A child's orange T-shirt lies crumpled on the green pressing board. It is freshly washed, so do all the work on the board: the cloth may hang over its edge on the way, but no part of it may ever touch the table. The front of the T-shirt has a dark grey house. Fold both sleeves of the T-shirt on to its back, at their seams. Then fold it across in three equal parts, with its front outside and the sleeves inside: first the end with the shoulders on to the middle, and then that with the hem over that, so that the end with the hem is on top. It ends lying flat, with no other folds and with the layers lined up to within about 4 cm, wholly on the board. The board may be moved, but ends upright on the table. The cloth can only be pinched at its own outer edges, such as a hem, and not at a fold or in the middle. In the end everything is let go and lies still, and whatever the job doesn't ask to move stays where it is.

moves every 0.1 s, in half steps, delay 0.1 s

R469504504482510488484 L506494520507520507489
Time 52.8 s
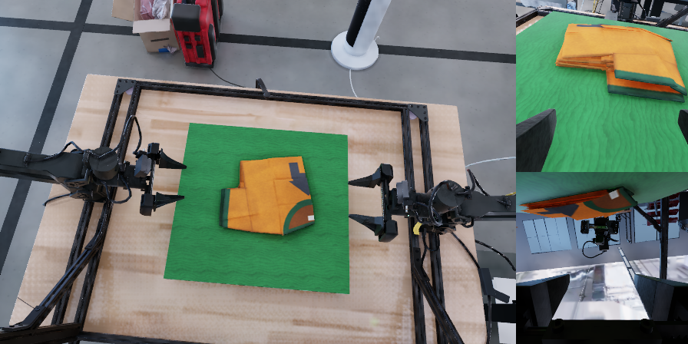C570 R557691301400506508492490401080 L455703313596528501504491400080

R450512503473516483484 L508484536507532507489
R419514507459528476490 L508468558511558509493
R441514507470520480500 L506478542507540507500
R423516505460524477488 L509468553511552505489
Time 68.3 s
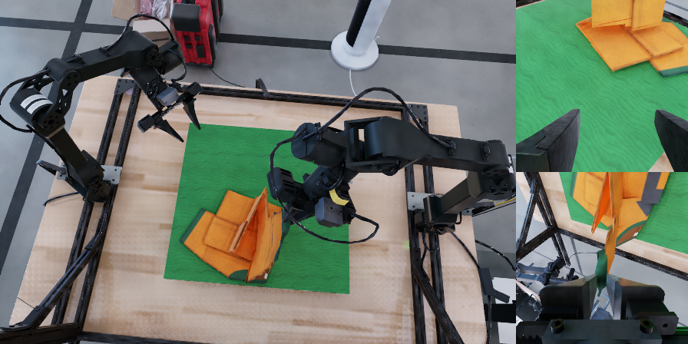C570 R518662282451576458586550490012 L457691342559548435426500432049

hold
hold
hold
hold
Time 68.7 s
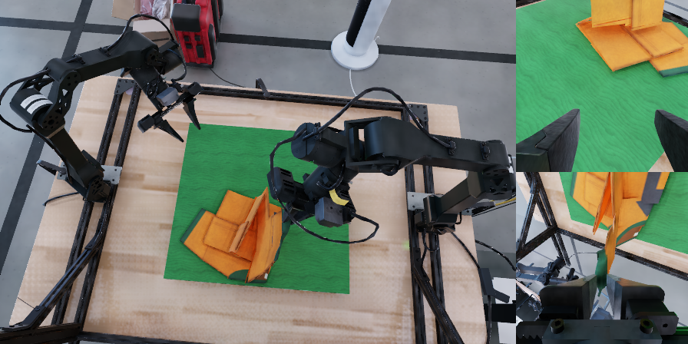C570 R518662282451576458586550490012 L457691342559548435426500432049

hold
hold
hold
hold
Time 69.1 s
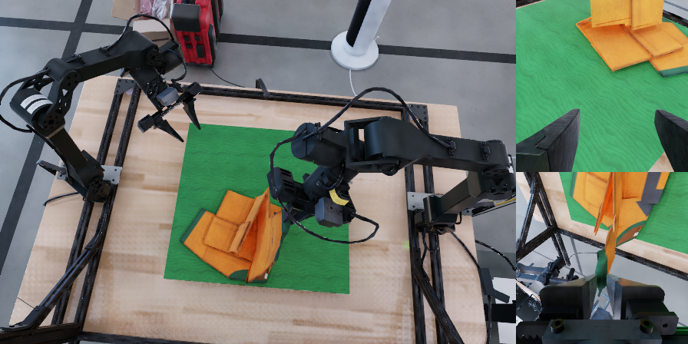C570 R518662282451576458586550490012 L457691342559548435426500432049

hold
hold
hold
hold
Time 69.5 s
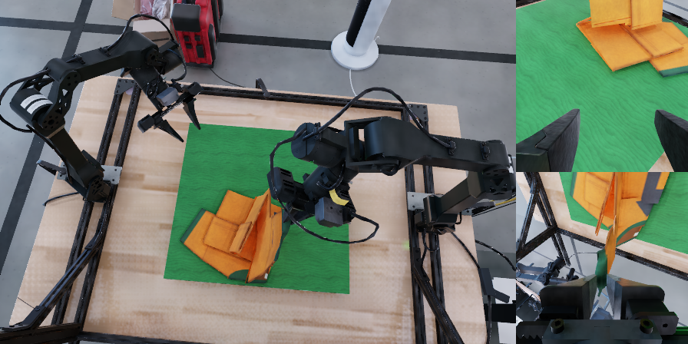C570 R518662282451576458586550490012 L457691342559548435426500432049

hold
hold
hold
hold
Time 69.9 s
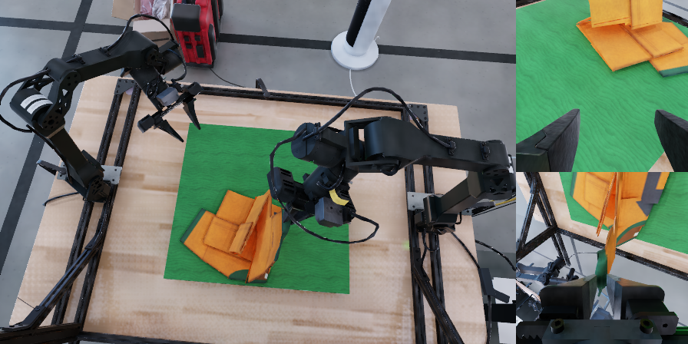C570 R518662282451576458586550490012 L457691342559548435426500432049

hold
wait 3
R460494510501506513490
R420488520503512525490
R400484526503514533490
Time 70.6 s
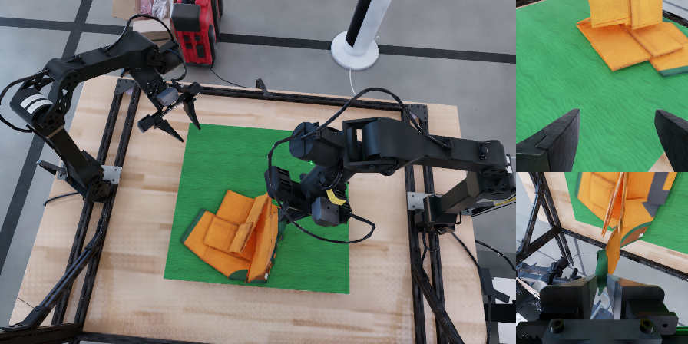C570 R513661283446574459583555489012 L457691342559548435426500432049

R401484524504512531490
R407484523505510529490
R409486522503508528490
R420478520504508524490
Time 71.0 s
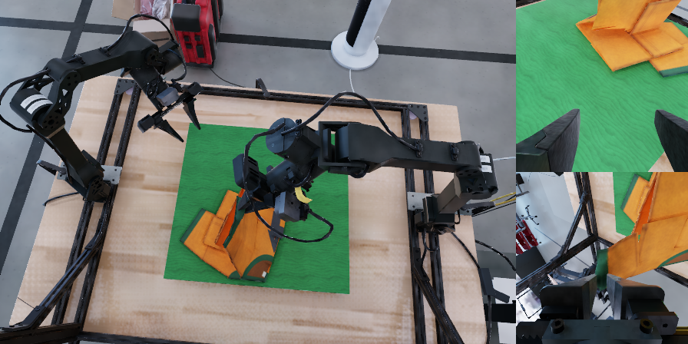C570 R493660288429562466569571484012 L457691342559548435426500432049

R431470515503506521490
R483462501501502510490
R530456486498498499490
R565464477498494489490
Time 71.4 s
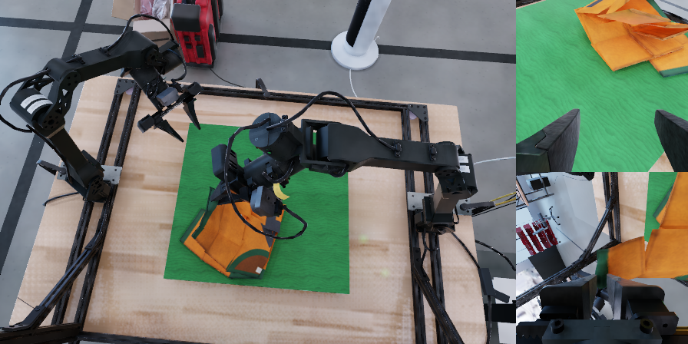C570 R484655290422554470561578483012 L457691342559548435426500432049

R579472473498492484490
R587486473499490480490
R590492475498492477490
R592500476499490480490
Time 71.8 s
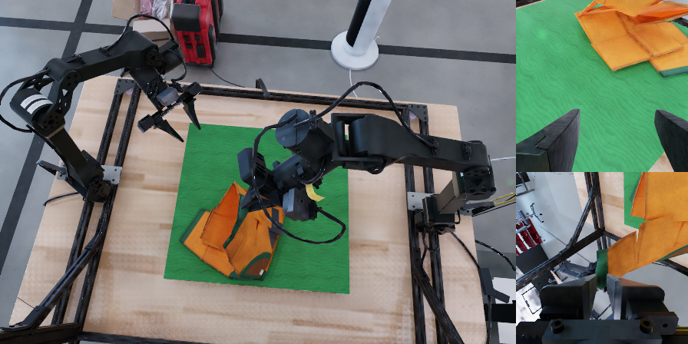C570 R500649284430563465570570485012 L457691342559548435426500432049

R590508479499490480490
R587520483500492481490
R586528484499492483490
R552518493499496490490
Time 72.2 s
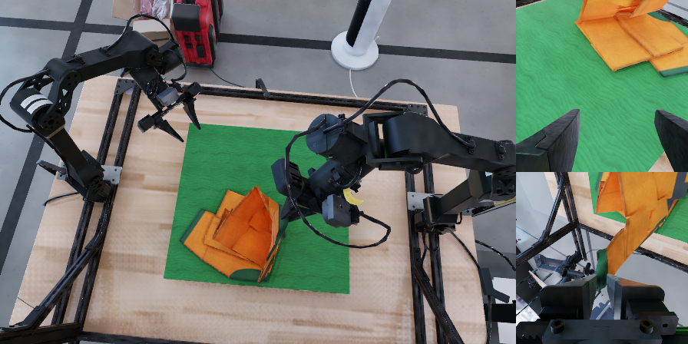C570 R518651280442571460580559489012 L457691342559548435426500432049

R517506499
hold
hold
hold
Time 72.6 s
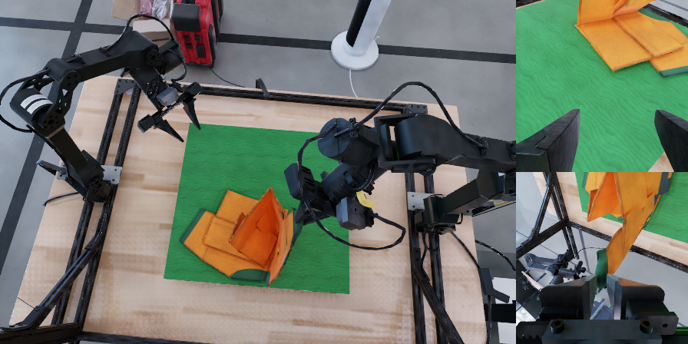C570 R522652280444572459582557490012 L457691342559548435426500432049

hold
hold
hold
hold
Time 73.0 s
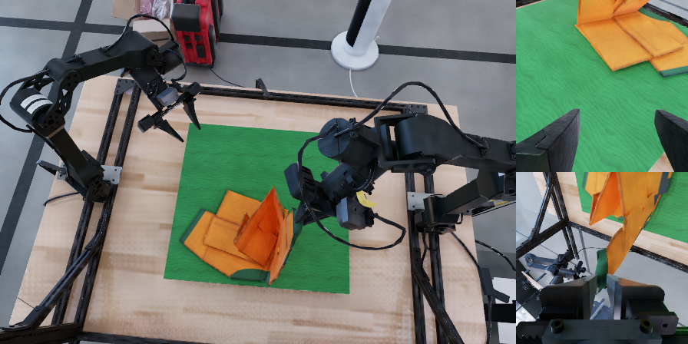C570 R522652280444572459582557490012 L457691342559548435426500432049

hold
hold
hold
hold
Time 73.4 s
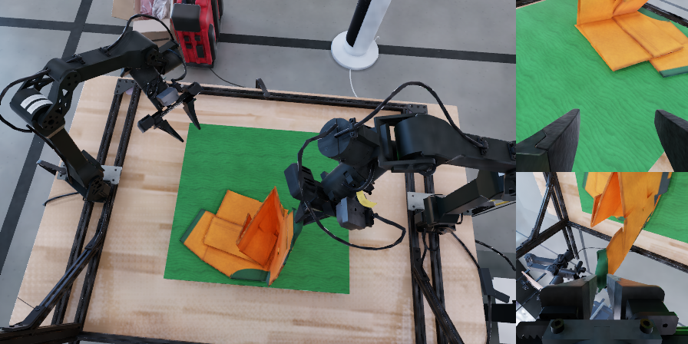C570 R522652280444572459582557490012 L457691342559548435426500432049

hold
hold
hold
hold
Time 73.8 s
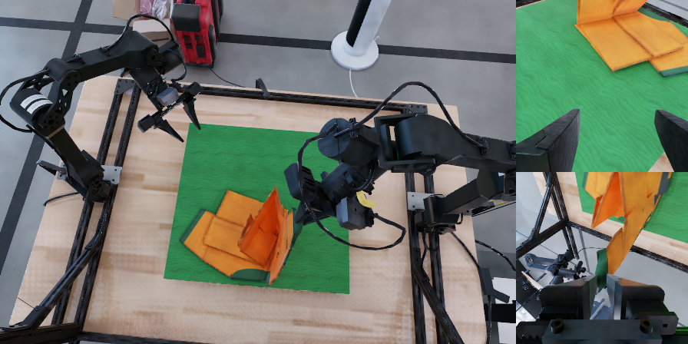C570 R522652280444572459582557490012 L457691342559548435426500432049

hold
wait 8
L502514461525526502500
L502528420552554505500
L501536398564568508500
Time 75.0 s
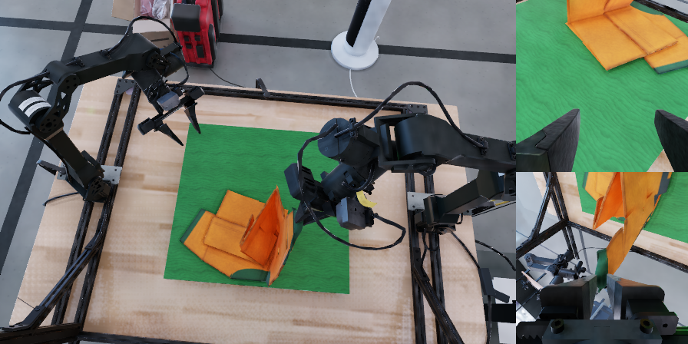C570 R522652280444572459582557490012 L457692337551555434419505441049

L500536400564566508500
L502536397562566507500
L502536397563568505500
L501534398563568505500
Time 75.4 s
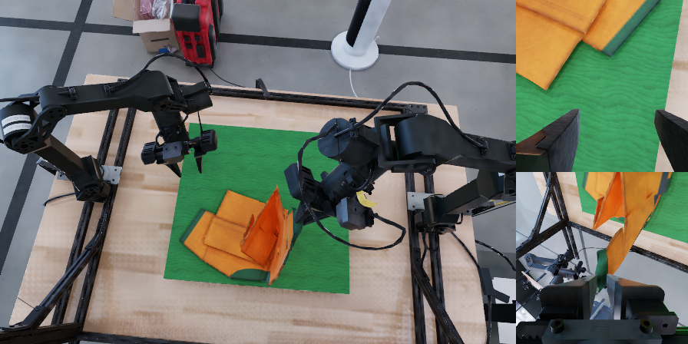C570 R522652280444572459582557490012 L456700318518584449402516492049

L505532401563566505500
L505530403564564508500
L504530405565564506500
L504518443538540503500
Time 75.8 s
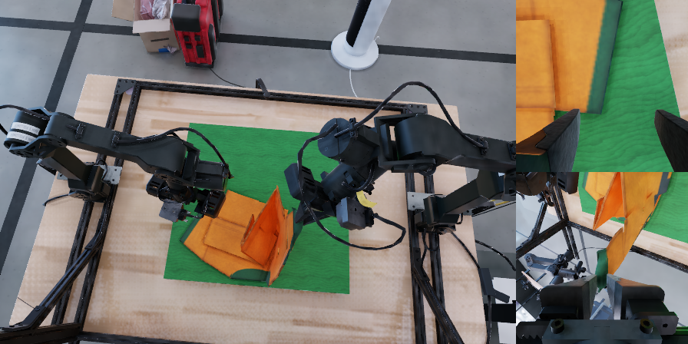C570 R522652280444572459582557490012 L458706300498599487410504544049

L501506484513514501500
hold
hold
hold
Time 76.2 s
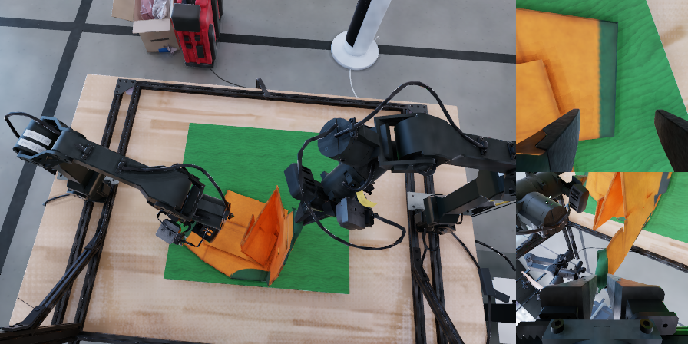C570 R522652280444572459582557490012 L458707296496600499416497554049

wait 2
L500522500
L498542499
L499542502
L500530500
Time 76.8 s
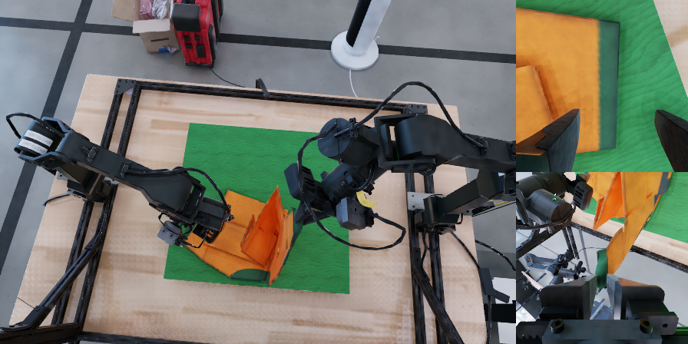C570 R522652280444572459582557490012 L458712296496600499416497554049

L500516500500498500460
L500510500500500500460
L500502500500500500464
L497502501500500500484
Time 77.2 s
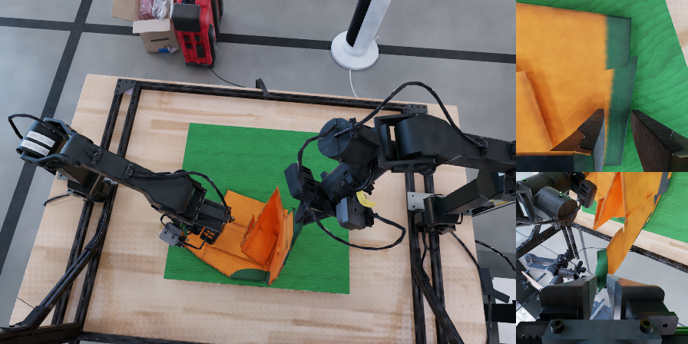C570 R522652280444572459582557490012 L458715296496600499416497554015

L500502500500498500489
L500502500500500500489
L500500500500500500489
hold
R512506500 L478484493500488500490
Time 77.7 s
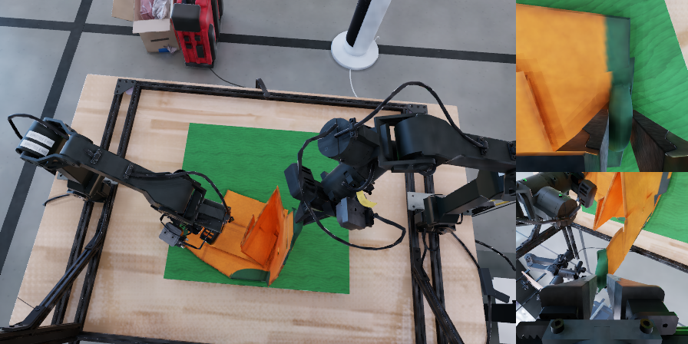C570 R522652280444572459582557490012 L458715296496600499416497554013

R523512501500498500490 L458468485500476500490
R523514501501498498490 L438476474500472500490
R520514499501496498490 L429490471500474500490
R529526500500496496490 L432500473500478500490
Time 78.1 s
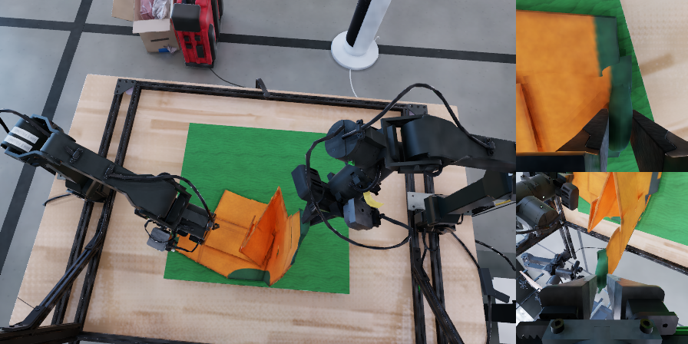C570 R526654280445573459582556491012 L448711292496600499409497541013

R542538498502496494490 L441498476500480500490
R569556500502494497490 L467498488500490500490
R593570500502494497490 L489498495
R596586498503494499490 L500500500
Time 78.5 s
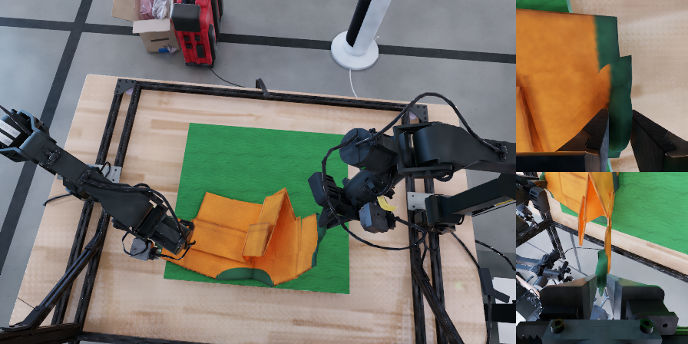C570 R538662280449575458584554494012 L439711288497600499405497531012

R589592495503496502490 L502498501
R575604494505496508490 L506498499
R565610495505496510490 L508498498
R550606497505496510490 L508500498
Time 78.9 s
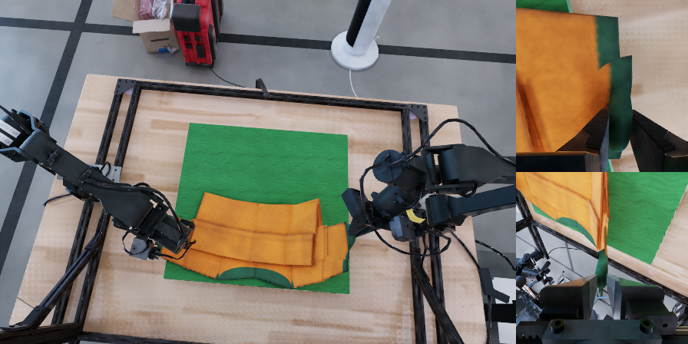C570 R555681279448575458583556498012 L440711288497600499405497531012

R537596498503496509490 L510502499
R521588497503498509490 L511502498
R516588498505498508490 L512502500
R508580498503498507490 L513506499
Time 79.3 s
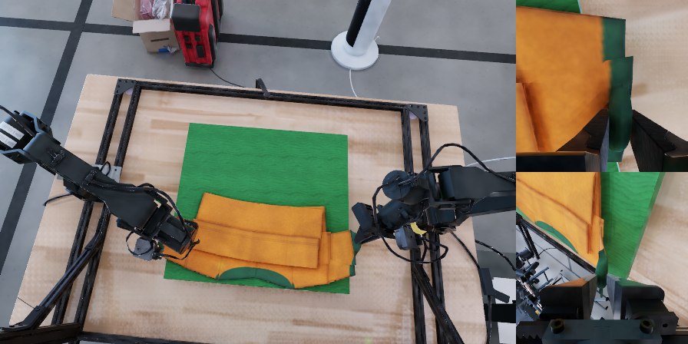C570 R563700278444572459579562502012 L441711288497600499405497531012

R502574501504500505490 L513510499
R499540502 L508506498500500500517
R500512500 L503500499500500500517
L500482500498500499525
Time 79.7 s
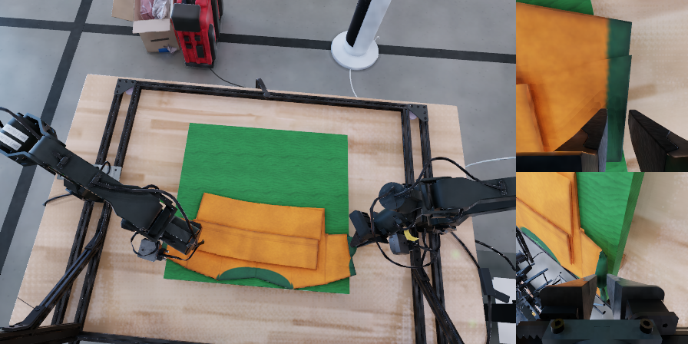C570 R564712278443572460577564504012 L443713288496600499405497531020

L500468500498500499514
L519456500496482495513
L535452501490464493507
L560466503483436489506
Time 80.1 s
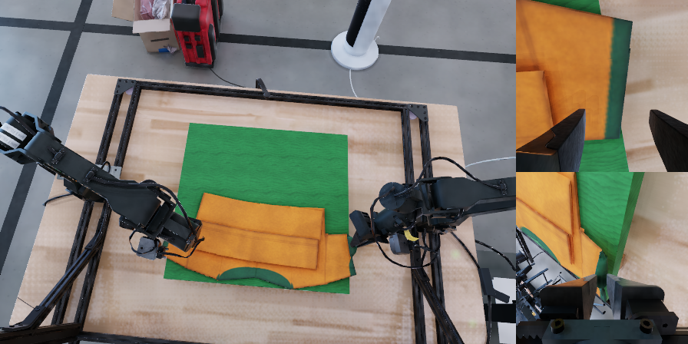C570 R564712278443572460577564504012 L445706288498600497403499525043

L576480504478418486500
L586490503476410482500
L588492504476410482500
L589496505476410485500
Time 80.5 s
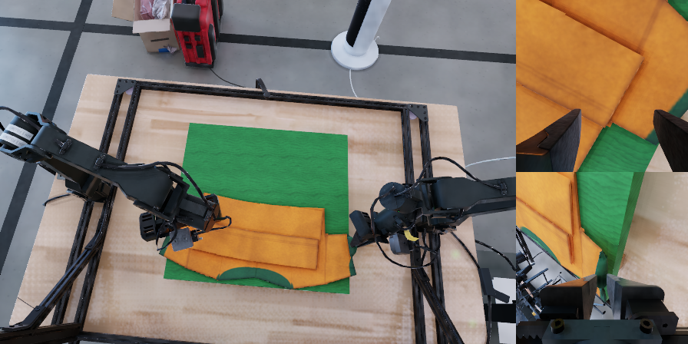C570 R564712278443572460577564504012 L458703286512599488403509476047

L591498506476408485500
L591498506476410482500
L588498507476408482500
L586502508476408482500
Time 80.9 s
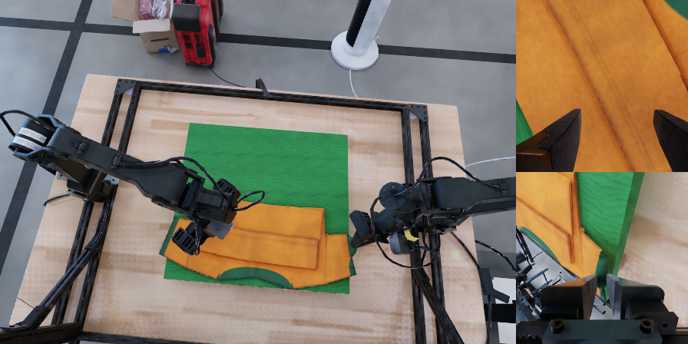C570 R564712278443572460577564504012 L480704285534593488444510418047

L584504509476410485500
L551502506485446490500
L516498501495482497500
hold
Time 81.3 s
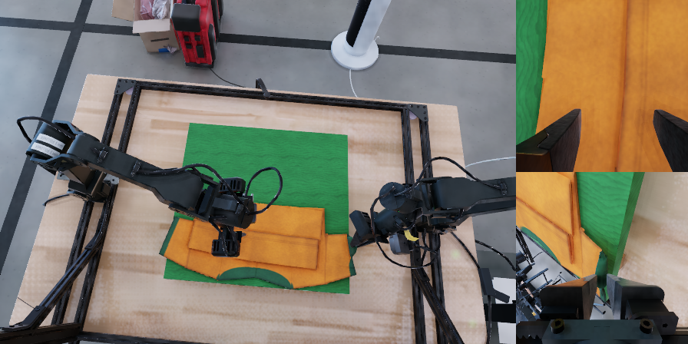C570 R564712278443572460577564504012 L495704286546589499490504401047

hold
hold
hold
L504528491500502514500
L507558481502504530500
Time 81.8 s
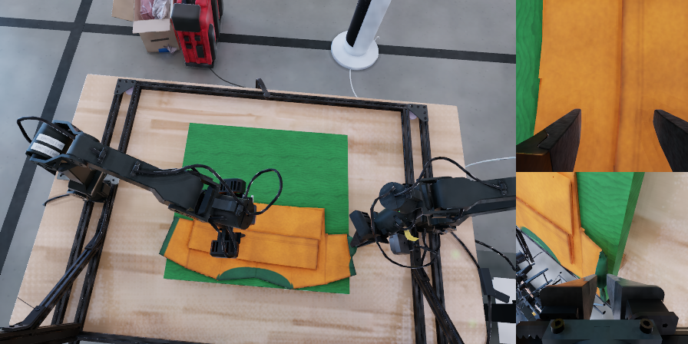C570 R564712278442572460577564504012 L495705285545589498489504401047

L504554483502504523500
L502532494502502508500
L500514500500500500460
L499508502500500500460
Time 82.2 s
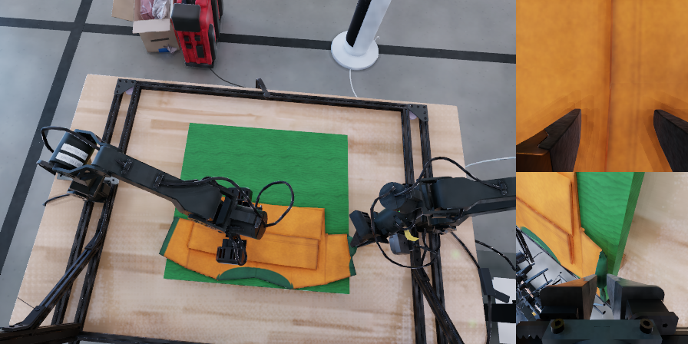C570 R564712278442572460577564504012 L496713283534594498486503401041

L499508502501500503465
L497506501501500503484
L497506501501500503489
L497506501501500503489
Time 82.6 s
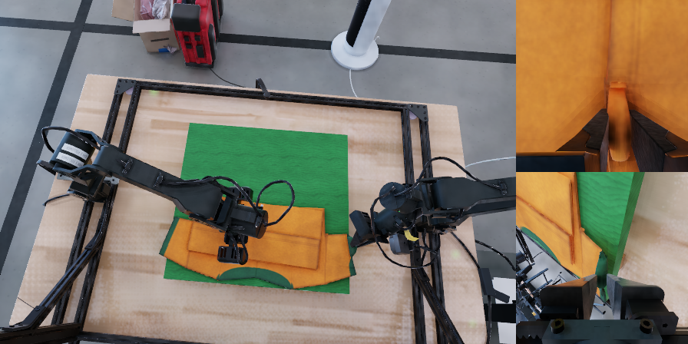C570 R564712278442572460577564504012 L497713283535594499487503401013

L497506501502500501489
L498504499
L497504501
hold
hold
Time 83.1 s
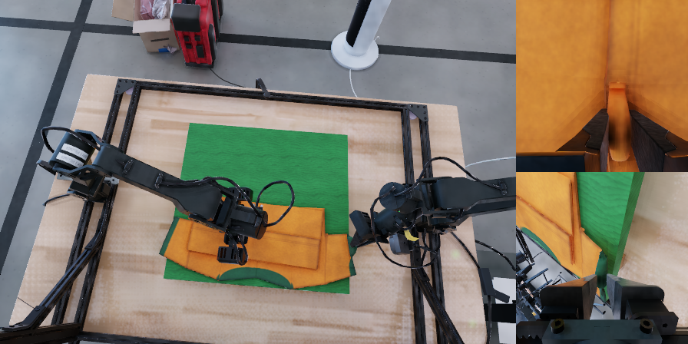C570 R564712278442572460577564504012 L497713283535594499487504401012

hold
hold
L497504501
L497504501
hold
hold
L497504501
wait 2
L497506501
L499458513
L500412526
L506390547
L510392559
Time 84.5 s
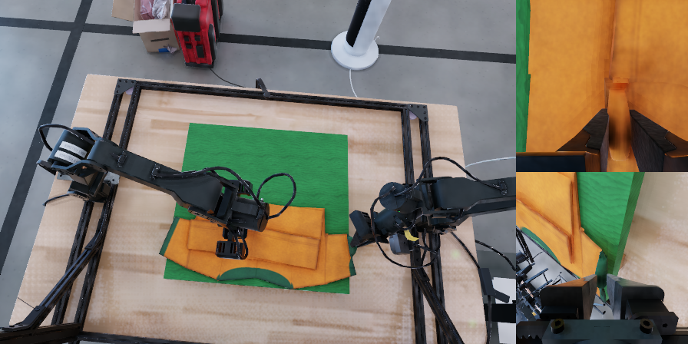C570 R564712278442572460577564504012 L496704286533594499487503401012

L508406576
L510418588
L510442602
L512460610
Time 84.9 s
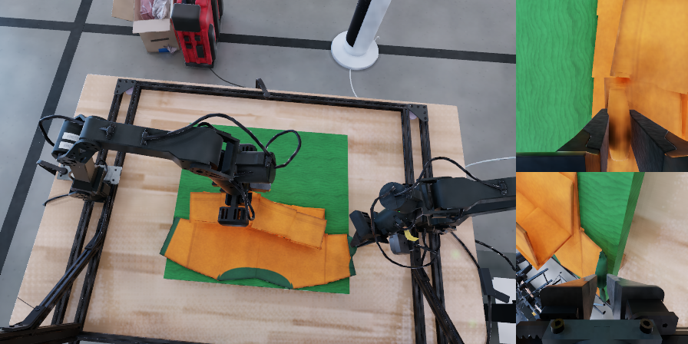C570 R564712278442572460577564504012 L499686302533594498487503401012

L513478616
L513484616
L512498615
L512510615
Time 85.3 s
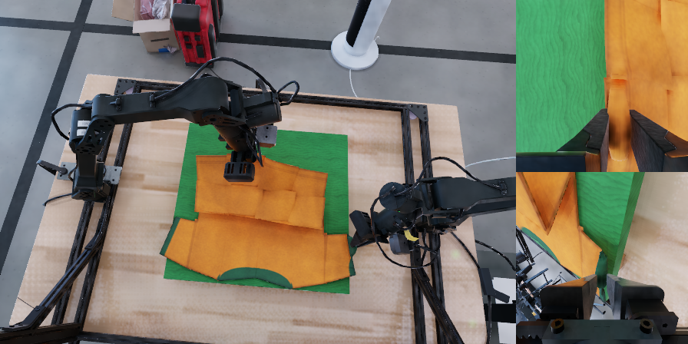C570 R564712278442572460577564504012 L501683322533594498487502401012

L510542602
L509566589
L506592568
L505600555
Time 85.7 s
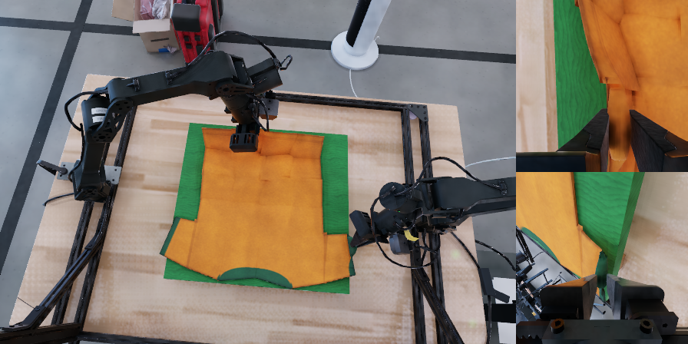C570 R564712278442572460577564504012 L503693344533594497487501401012

L504604538
L505602529
L504558517500500500520
L502514508500500500520
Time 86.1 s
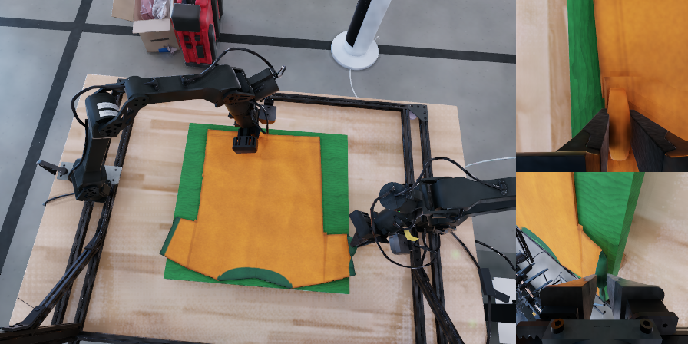C570 R564712278442572460577564504012 L503713351533594496487501401013

L504468505499500497527
L505446508501500498513
L476450475498482503511
L449462439496464507505
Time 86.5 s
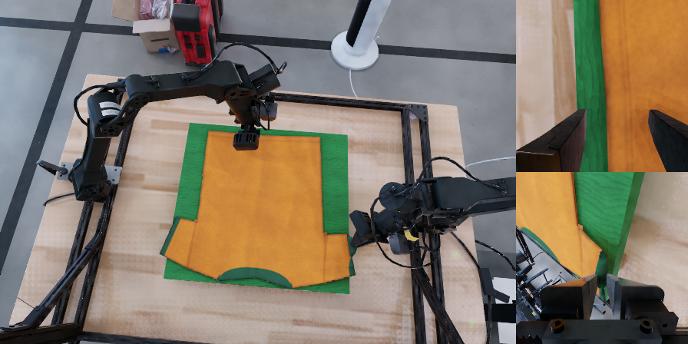C570 R564712278442572460577564504012 L503708351532595496488500401042

L430480409492448512505
L423486402492444512500
L418492399492442512500
L418494399492442512500
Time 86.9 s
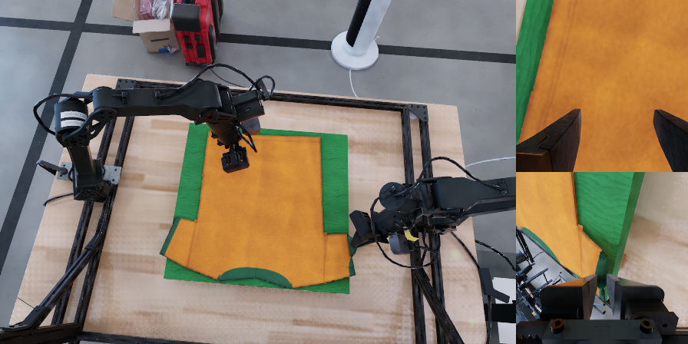C570 R564712278442572460577564504012 L490704334524597503523497403047

L418496399492442512500
L419496397492444512500
L420500396492444512500
L419504397492444512500
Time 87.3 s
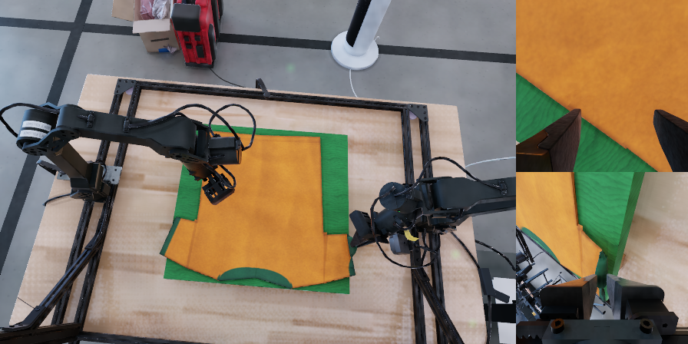C570 R564712278442572460577564504012 L475703314514599508558498419047

L419508397492442512500
L419512397491442513500
L419516397491442513500
L420518396491442511500
